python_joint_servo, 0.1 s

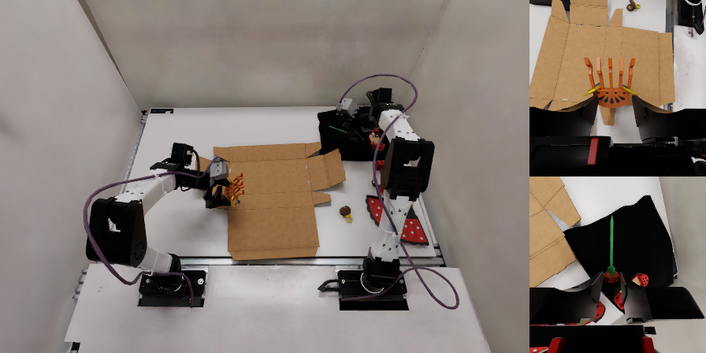R joints -6 125 105 -40 -27 -64, 530 -315 102, 49 39 -78, 83 -49 27, 31. L joints -7 82 48 -30 58 60, 267 138 124, 12 -87 -48, -99 -13 0, 70. Camera -209 2 946, 54 2 -84, 1 -100 -2
right.servo_j([-0.110, 2.186, 1.827, -0.701, -0.468, -1.112])
right.gripper.move(0.031)
left.servo_j([-0.131, 1.436, 0.839, -0.528, 1.006, 1.048])
left.gripper.move(0.070)

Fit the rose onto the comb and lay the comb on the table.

right.servo_j([-0.069, 2.054, 1.722, -0.709, -0.454, -1.017])
right.gripper.move(0.000)
left.servo_j([-0.191, 1.392, 0.817, -0.410, 0.902, 0.949])
left.gripper.move(0.028)
